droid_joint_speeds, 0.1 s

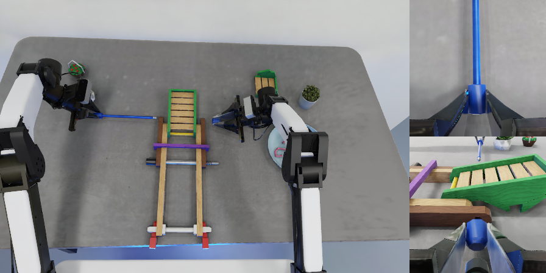R joints 4 152 121 -48 -75 -80, 507 -108 30, -2 96 -27, 100 2 -1, 20. L joints 8 141 127 -70 33 101, 509 283 45, 13 -52 -85, -99 1 -16, 18. Camera 3 -1 842, 48 -7 -88, -1 -100 8

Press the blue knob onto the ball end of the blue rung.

[0.00, -0.01, 0.00, 0.02, 0.00, 0.01, 1.00, 0.00, 0.03, -0.16, 0.17, 0.01, 0.02, 1.00]
